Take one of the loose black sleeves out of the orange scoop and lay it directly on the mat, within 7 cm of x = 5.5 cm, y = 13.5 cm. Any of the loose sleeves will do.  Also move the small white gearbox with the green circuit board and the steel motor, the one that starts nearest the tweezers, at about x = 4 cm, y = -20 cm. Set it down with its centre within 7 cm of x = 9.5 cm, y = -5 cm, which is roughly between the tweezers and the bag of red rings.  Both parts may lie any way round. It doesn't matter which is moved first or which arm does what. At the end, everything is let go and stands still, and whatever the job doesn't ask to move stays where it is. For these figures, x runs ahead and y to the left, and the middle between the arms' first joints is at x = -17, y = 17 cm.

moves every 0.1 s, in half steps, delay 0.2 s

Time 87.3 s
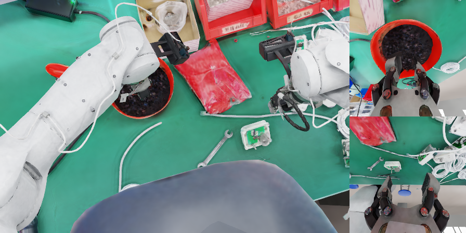C580 R562728298501600498596500529083e629652257 L482743312500600500545500411024e436661250

L497498503
hold
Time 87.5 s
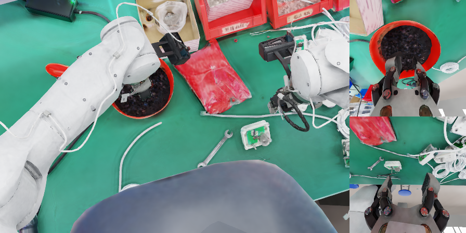C580 R562728298500600498596500529083e630652257 L483743312499600500545500411024e436660251

R501504496
R501502496
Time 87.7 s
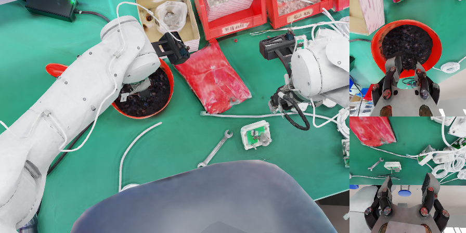C580 R562727298500600499596500529083e630652257 L482743312499600500545501411024e436660251

hold
hold
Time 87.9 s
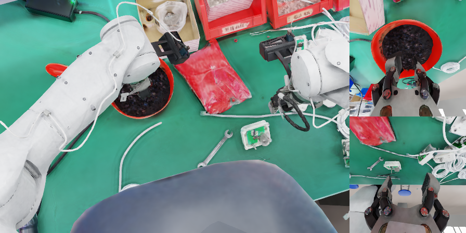C580 R562728298501600498596500529083e630652257 L482743312499600500545501411024e436660251

hold
hold
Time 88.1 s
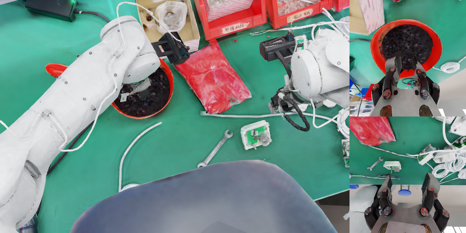C580 R562728298501600498596500529083e630651257 L482743312499600500545500411024e436660251

L500506500
L502512501
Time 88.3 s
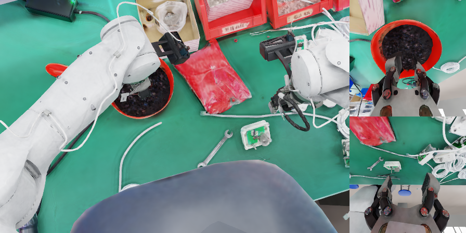C580 R562728298501600498596500529083e630651257 L482743312499600500545500411024e436660251

L502512501
L502514499
